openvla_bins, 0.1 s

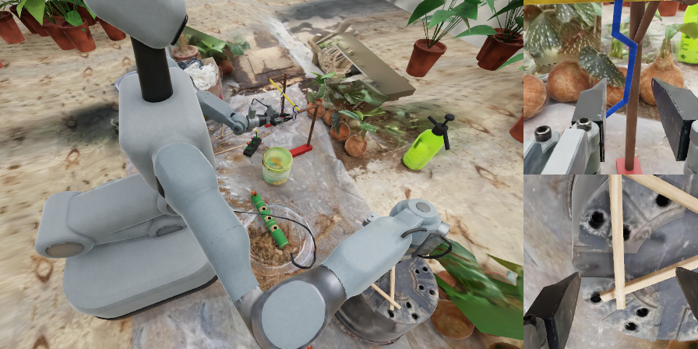R 367 304 717, 12 69 72, 70 -57 42, 65. L 155 -323 1286, 94 -20 27, 32 76 -57, 30. Camera 1149, 0 -60 -80

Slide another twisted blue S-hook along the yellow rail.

128 128 128 128 128 128 162 117 115 137 125 126 125 75
